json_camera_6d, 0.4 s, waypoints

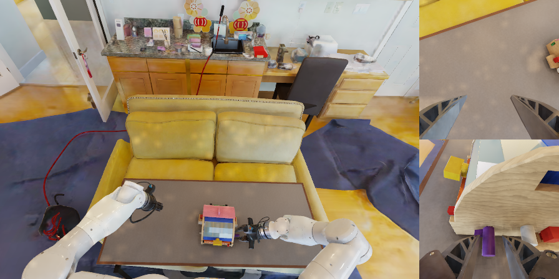R 150 513 1170, -72 36 59, 7 -81 59, 27. L -280 331 1093, 9 39 92, 94 28 -21, 59. Camera 1451, 3 -67 -74
{"right": {"position": [0.150, 0.513, 1.170], "rotation": [-0.685, -0.467, -0.559, 0.070, -0.806, 0.588], "gripper": 0.027}, "left": {"position": [-0.280, 0.331, 1.093], "rotation": [0.341, -0.876, 0.340, 0.936, 0.282, -0.212], "gripper": 0.059}}

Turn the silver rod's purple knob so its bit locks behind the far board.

{"right": {"position": [0.149, 0.515, 1.173], "rotation": [-0.686, -0.471, -0.554, 0.072, -0.802, 0.593], "gripper": 0.000}, "left": {"position": [-0.280, 0.330, 1.094], "rotation": [0.340, -0.877, 0.340, 0.936, 0.281, -0.212], "gripper": 0.060}}
